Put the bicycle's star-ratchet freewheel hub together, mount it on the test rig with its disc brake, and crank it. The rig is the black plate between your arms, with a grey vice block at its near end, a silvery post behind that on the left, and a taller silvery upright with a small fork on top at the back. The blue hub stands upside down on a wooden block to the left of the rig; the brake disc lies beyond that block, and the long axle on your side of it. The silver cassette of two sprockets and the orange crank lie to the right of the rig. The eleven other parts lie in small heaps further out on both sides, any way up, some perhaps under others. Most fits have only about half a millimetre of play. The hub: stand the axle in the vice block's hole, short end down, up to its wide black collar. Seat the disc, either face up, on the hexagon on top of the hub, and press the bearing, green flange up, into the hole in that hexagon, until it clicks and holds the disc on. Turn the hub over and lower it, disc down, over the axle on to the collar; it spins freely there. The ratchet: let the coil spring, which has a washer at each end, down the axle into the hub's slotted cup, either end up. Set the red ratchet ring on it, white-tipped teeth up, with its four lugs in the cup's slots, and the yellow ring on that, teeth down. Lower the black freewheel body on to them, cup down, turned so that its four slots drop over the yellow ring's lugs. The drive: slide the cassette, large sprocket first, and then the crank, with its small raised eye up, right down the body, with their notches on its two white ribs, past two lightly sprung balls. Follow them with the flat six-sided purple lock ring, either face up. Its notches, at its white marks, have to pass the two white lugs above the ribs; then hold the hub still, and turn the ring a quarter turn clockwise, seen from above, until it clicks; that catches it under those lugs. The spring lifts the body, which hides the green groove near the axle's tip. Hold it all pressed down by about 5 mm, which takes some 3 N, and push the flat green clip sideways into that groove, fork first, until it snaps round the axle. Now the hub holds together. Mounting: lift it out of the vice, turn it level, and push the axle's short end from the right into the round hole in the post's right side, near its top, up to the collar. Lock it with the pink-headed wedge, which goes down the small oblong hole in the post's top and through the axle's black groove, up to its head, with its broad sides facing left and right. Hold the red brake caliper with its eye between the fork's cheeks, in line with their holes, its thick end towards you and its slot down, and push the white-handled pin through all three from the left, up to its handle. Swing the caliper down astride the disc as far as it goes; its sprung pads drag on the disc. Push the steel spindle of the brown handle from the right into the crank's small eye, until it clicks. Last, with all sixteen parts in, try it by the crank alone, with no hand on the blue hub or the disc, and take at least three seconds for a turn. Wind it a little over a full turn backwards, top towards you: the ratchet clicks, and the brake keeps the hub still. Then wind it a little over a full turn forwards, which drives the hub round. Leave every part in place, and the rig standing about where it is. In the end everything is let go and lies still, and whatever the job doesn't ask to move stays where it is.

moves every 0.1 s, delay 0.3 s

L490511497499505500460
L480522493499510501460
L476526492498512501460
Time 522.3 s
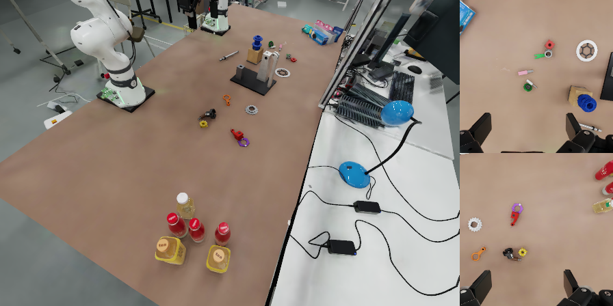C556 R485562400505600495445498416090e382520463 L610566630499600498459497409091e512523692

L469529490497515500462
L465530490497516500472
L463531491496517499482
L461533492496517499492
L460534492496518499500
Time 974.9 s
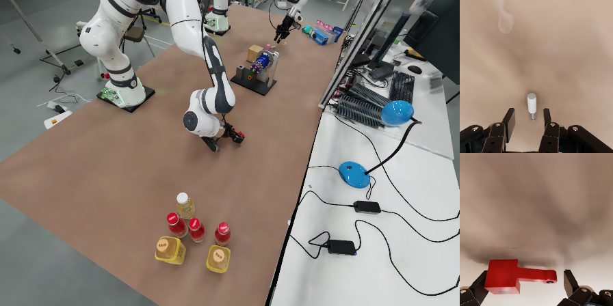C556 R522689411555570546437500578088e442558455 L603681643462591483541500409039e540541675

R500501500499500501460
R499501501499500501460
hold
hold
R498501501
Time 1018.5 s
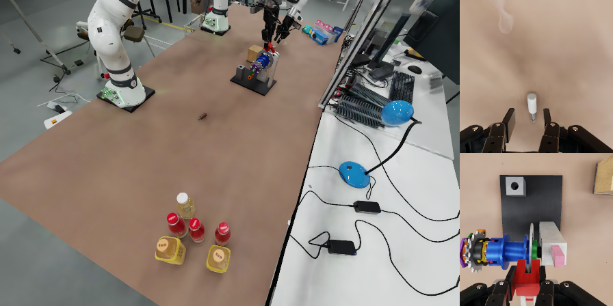C556 R560631522509599496552499585031e439557492 L603681643461591483541500409039e540542675

L495514497
R498500501 L495512498
R498500501 L495511498
R498500501 L496508499
L495508499
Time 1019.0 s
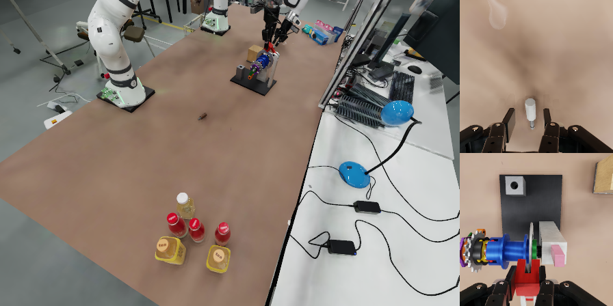C556 R561631522509599496552499585031e439557491 L601687641460590483541501409039e542544673

L495508499
L495507500
L495505500
L496503501
L497502501
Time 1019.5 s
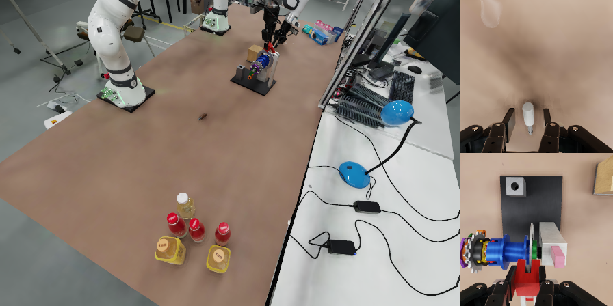C556 R560631522509600496552499585031e439557492 L600689641460590483541501409039e543545672

L497501501
L497501501500500498462
L496501501500500499462
L496499500500500499465
L497498500500500499475
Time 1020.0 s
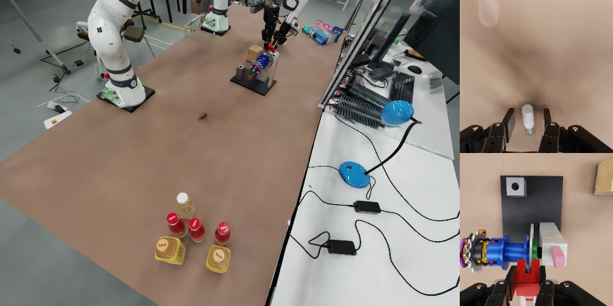C556 R560631522509600496552499585031e439557492 L600690641461590483541501409037e543545672

L498498499500500499485
L498498499500500500488
L498498499500500500488
L500498500500500500488
L501498501
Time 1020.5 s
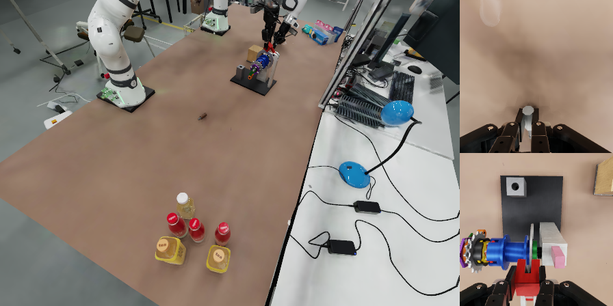C556 R560631522509600496552499585031e439557492 L599691641462591483541500409013e543545672

L501498501
L501499501
hold
hold
hold
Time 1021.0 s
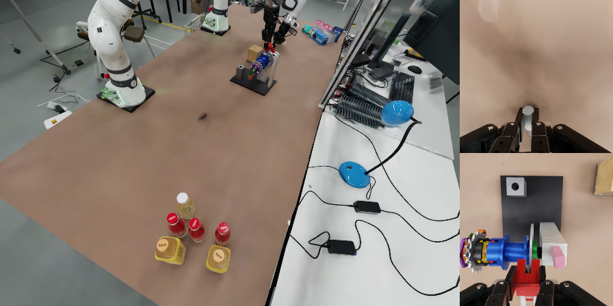C556 R560631522509600496552499585031e439557492 L599691640462591483541500409013e542545672

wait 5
L499481495500499500490
L499462491500498500490
L496456478500496501490
L493457468500494501490
L491464462501493501490
L491477470502494502490
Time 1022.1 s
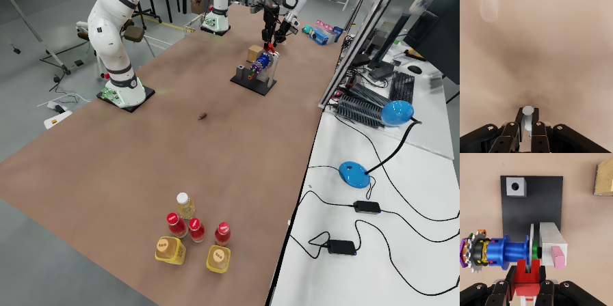C556 R560631522509600496552499585031e439557492 L600686639463591482542499409013e541543672

L490482468502494502490
L492484465501493502490
L493482459500492502490
L496484464500493502490
L497483461500493502490
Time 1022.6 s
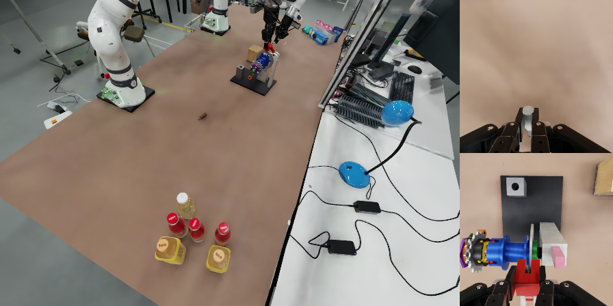C556 R560631522509600496552499585031e439557492 L598675627464591479548499412013e534538673

L498482459500493502490
L497481454500492502490
L498484461500494502490
L498483460500493502490
L498483458500493502490
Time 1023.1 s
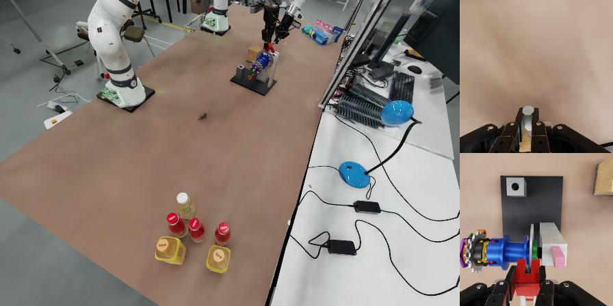C556 R560631522509600496552499585031e439557492 L595670613465591476554498416013e531537671

L498481454499492503490
L498484461500494502490
L498484460500494503490
L498484458500493503490
L498483453500492503490
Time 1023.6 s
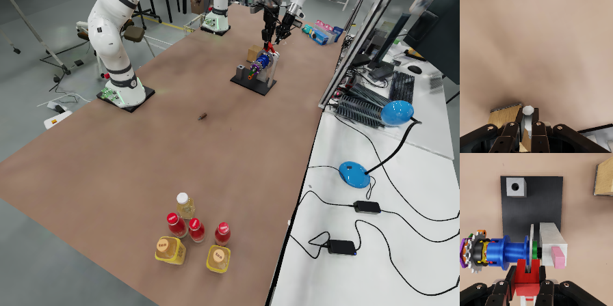C556 R560631522508600496552499585031e439557492 L593664599467590472560498420013e529537669

L499487460500493503490
L499488459500494503490
L500488457500493503490
L501487452500492503490
L502491459501494503490
